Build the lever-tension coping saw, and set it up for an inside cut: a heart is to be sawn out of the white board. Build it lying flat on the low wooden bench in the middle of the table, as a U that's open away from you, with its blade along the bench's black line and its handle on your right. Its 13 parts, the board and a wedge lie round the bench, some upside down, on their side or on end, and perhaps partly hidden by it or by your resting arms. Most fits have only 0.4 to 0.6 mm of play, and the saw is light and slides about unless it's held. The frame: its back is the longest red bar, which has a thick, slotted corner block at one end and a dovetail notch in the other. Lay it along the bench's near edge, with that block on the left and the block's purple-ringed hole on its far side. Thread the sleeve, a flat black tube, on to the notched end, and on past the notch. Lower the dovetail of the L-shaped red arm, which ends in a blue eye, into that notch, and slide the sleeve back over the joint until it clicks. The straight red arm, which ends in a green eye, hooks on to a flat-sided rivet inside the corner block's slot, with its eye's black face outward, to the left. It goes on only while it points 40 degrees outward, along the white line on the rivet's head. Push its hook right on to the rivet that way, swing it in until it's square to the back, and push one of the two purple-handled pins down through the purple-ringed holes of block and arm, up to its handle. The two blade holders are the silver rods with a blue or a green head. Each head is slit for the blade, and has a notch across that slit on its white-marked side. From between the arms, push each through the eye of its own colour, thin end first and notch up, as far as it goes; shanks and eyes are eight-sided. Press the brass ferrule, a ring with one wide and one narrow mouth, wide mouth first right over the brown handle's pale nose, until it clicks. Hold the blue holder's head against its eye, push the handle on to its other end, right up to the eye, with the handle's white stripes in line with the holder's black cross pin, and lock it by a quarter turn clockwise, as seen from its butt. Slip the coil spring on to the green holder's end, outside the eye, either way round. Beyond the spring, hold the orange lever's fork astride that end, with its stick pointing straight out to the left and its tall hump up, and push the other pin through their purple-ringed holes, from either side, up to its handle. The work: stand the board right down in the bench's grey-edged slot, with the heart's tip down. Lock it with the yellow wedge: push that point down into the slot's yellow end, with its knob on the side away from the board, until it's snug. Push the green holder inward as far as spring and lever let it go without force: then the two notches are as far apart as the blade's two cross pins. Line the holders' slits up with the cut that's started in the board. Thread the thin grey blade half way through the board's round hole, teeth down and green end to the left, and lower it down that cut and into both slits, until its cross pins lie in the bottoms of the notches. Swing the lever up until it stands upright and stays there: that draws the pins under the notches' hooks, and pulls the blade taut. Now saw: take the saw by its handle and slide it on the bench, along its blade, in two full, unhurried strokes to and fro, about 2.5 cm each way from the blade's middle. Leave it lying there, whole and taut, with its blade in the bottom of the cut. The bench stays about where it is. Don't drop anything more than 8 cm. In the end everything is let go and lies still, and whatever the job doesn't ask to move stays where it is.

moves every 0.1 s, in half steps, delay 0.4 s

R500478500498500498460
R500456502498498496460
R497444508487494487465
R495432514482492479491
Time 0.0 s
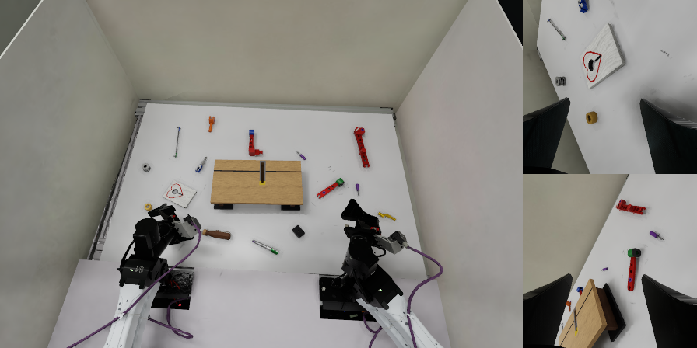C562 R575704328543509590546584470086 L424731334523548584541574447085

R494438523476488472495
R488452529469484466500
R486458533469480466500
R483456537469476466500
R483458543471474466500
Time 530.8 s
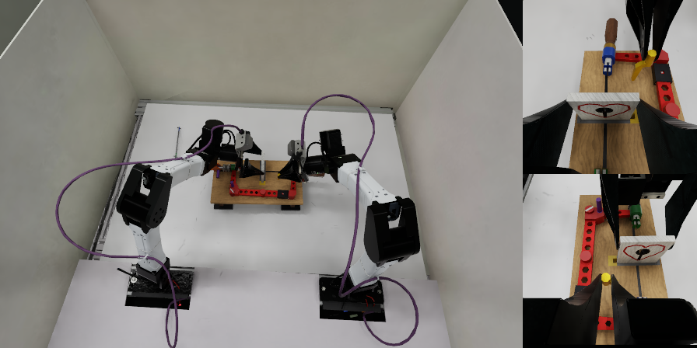C562 R513705358405531502503500600010 L502711373598520499499501400076

L500510500
L500510500
L502510498
L500508498
L500506500
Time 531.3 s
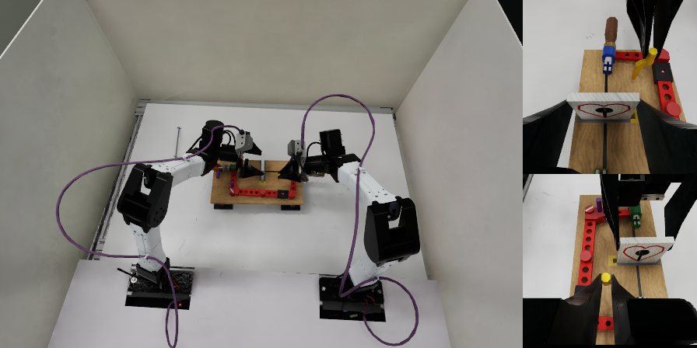C562 R513705358405531502503500600010 L502711373598520499499501400076

L500508502
L500508502
L500508502
L500506502
L500506502
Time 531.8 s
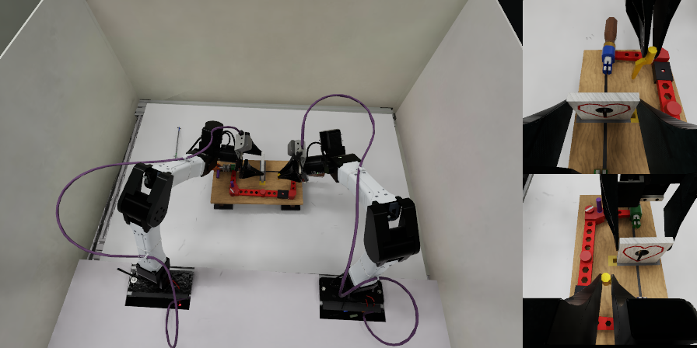C562 R513705358405531502503500600010 L502712373598519498498501400076

L500506502
L500506502
L500506502
L500504502500498502514
L500502502498498502510
L500502502498498502509
L500484504
L503464508512498497500
L503462508512498497500
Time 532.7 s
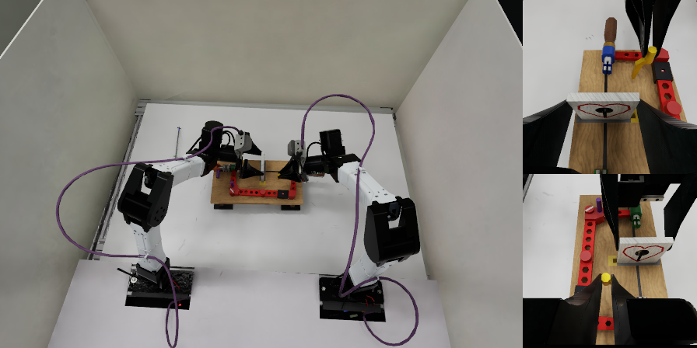C562 R513705358405531502503500600010 L502713373598519498498500400080

R488500505500502502491 L488456507512498497500
R477502510 L476450508512498497500
R467504508 L466444498510498497500
R458508505 L461434487510498495500
R454514501 L468430476512500493500
R456516503 L478430470514502493500
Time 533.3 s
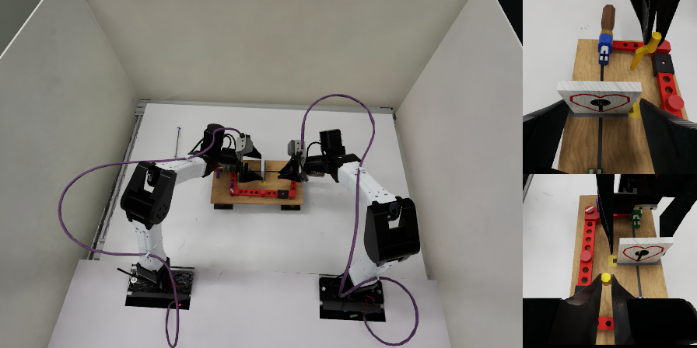C562 R513705358405531503503501600010 L501717372598521497498496400085

R469514508 L491434483516504493500
R471516510 L495440492516502493500
R473522508 L498444502518502493500
R472526506 L498446504518502493500
R476526504 L498444506517502491500
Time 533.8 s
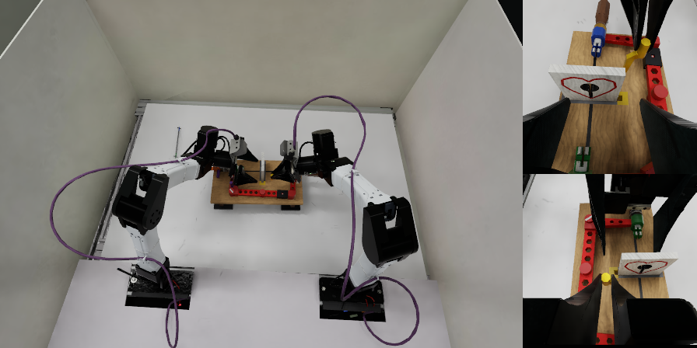C562 R507705357405530503503500600010 L496715368597523498499493400085

R478528508 L498442506519502491500
R478530508 L500444506517502491500
R478530508 L499458508516500493500
R480532505 L499476508510500495500
R482530505 L499494510
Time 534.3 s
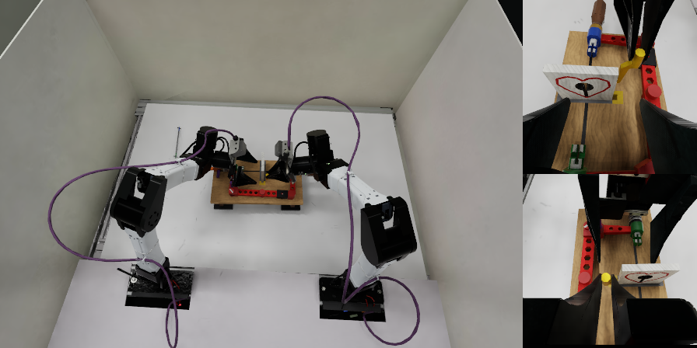C562 R504705357404529503503499600010 L496714367597523497499493400085

R486528507 L501504508
R486526505 L500504506
R488526505 L502504504
R490524505 L502506504
R490524505 L502506504
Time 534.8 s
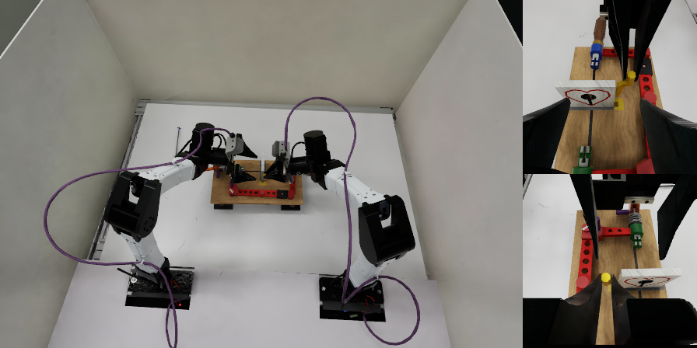C562 R502706358404529504504499600010 L496708367598519498498500400085

R490526505 L502506504
R492522503 L502506502
R496514502 L502506502
L502504502
L502504502
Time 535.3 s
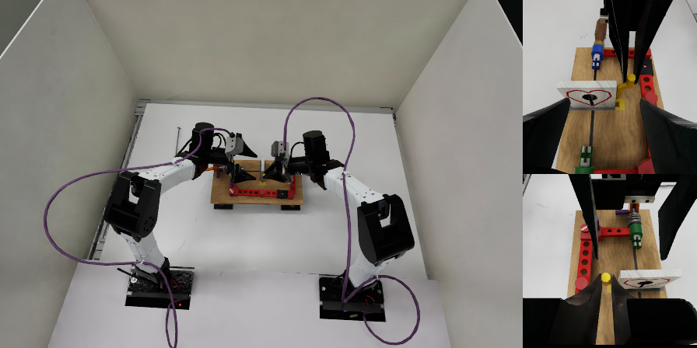C562 R501707358405530504504500600010 L496707367598519498498500400085

hold
hold
hold
hold
R498498500
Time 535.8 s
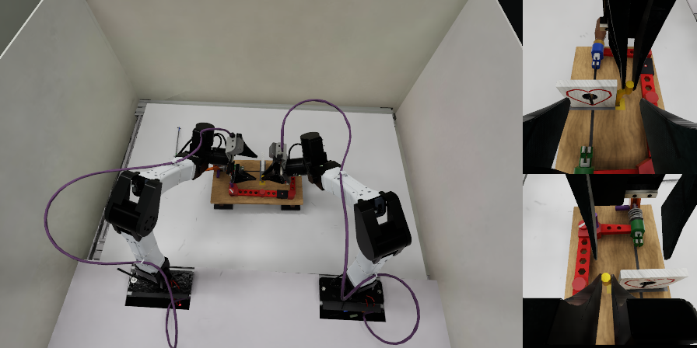C562 R500709359405531504504500600010 L496708368598519498498500400085

R496498500
R496500500
R496500500
R496502500
R496504500
R496506500
R496510498
R498512498
R498514498
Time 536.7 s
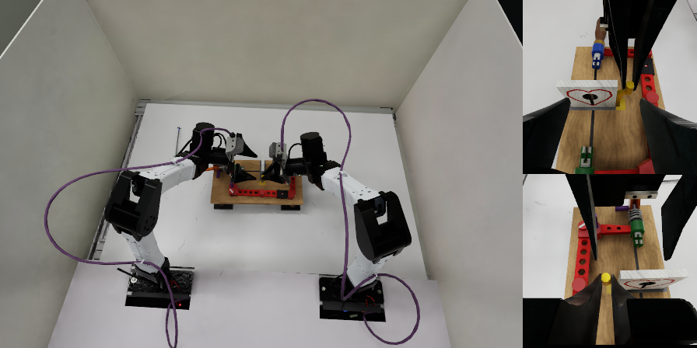C562 R500709359405530504504500600010 L496708368598519498498500400085

R498514498
R498514500
R498514498
R498514498
R498512498
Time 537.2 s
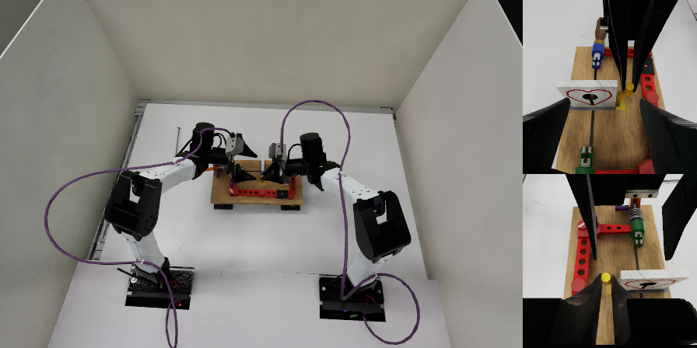C562 R500710359405530504504500600010 L496708368598519498498500400085

R498508498
R500508498
R500506498
R500506498
R500506498
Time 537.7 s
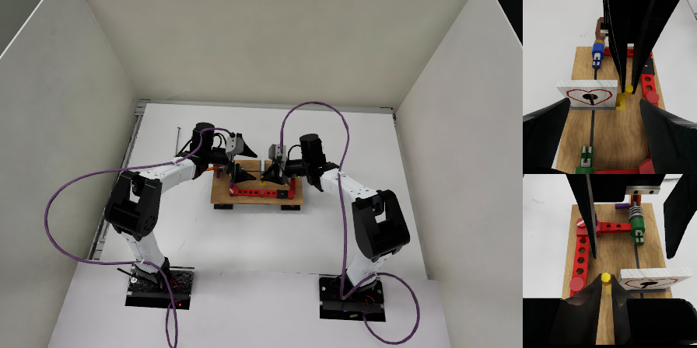C562 R500711359405530504504500600010 L496708368598519498498500400085

R500506498
hold
hold
hold
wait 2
R500502500
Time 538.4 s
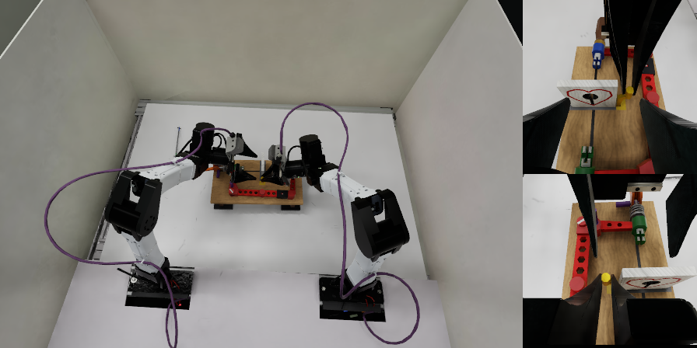C562 R500712358405530504504500600010 L496708368598519498498500400085

R500504500
R500508500
R500512502
R500514502
R500514502
R500512502
R500512502
R500512502
R500512502
R502512502
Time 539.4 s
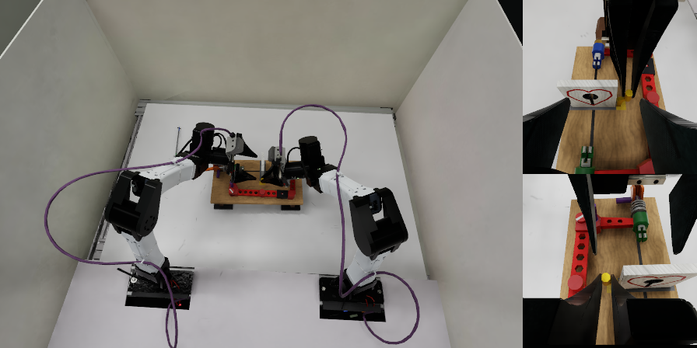C562 R499715358405531504504501600010 L496708368598519498498500400085

R502512500
R502512500
R502512500
R502514500
R502514500
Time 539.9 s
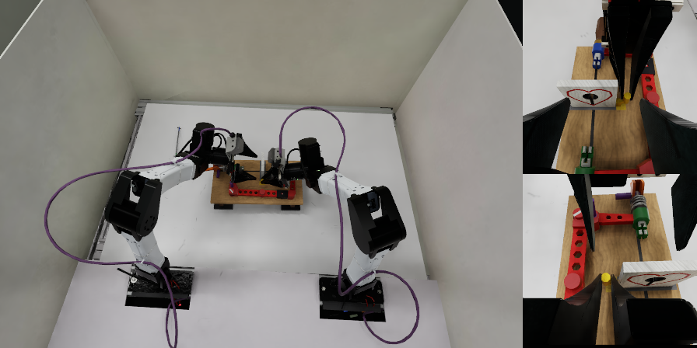C562 R499717359405531504504500600010 L496708368598519498498500400085

R502514500
R502516500
R502514500
R502514500
R502514500
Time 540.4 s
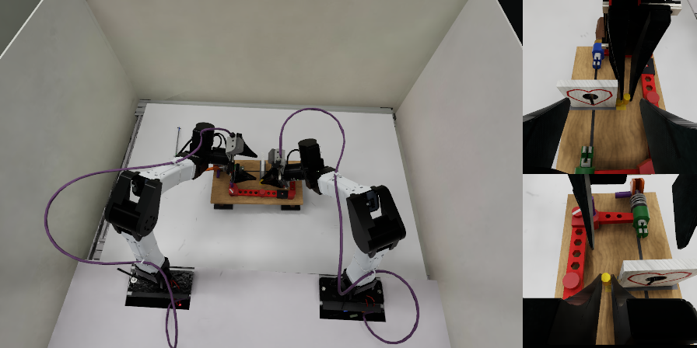C562 R499718359405530504505500600010 L496708368598519498498500400085

R502514500
R502514500
R502514500
R502514500
R502514500
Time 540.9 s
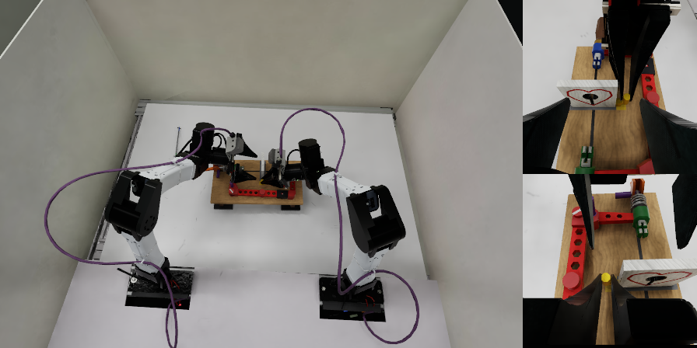C562 R499718359405530504504500600010 L496708368598519498498500400085

R502514500
R502514500
R502514500
R502514500
R502514500
R502514500
R502514500
R502514500
R502514500
R502514500
R502514500
R502514500
R502516500
R502520500
R502522500
R502526500
R502526500
R502528500
R502526500498500494491
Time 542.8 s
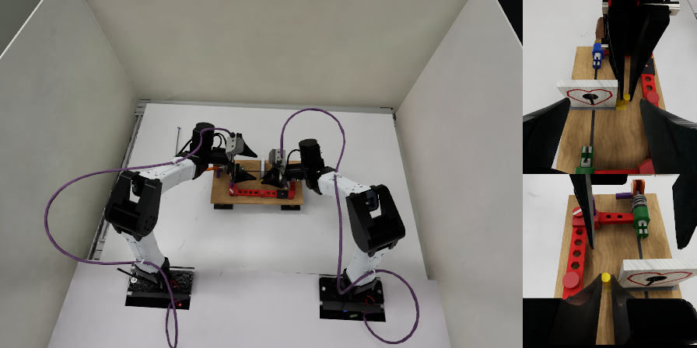C562 R499718359404529503503500600010 L496708368598519498498500400085

R502526500498500494491
R502526500498502494491
R500526500497502492491
R502526500497502492491
R502526500497502492491
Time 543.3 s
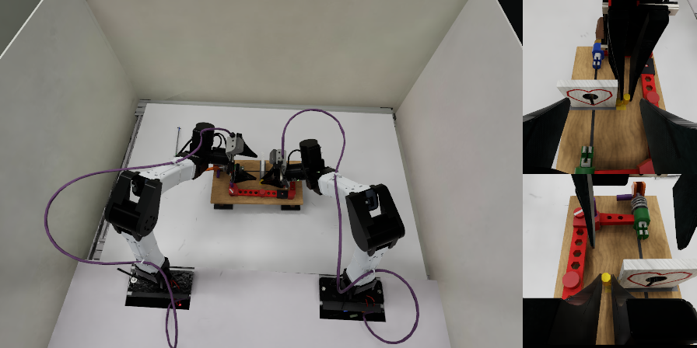C562 R500718359404527503503499600010 L496708368598519498498500400085

R502526500497502492491
R502526500497502492491
R502526500497502492491
R502526500497502492491
R502526500497502492491
R502526500497502492491
R502526500497502492491
R502526500497502492491
R502526500497502492491
R502526500497502492491
R502526500497502492491
R502512500498500496491
R502498500500500500491
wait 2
R502498500500500498514
R502496500
R502494500500500498505
R502490500500500500494
R504482500500500500495 L492496501
R508476499 L484494501
R516466499 L474488502
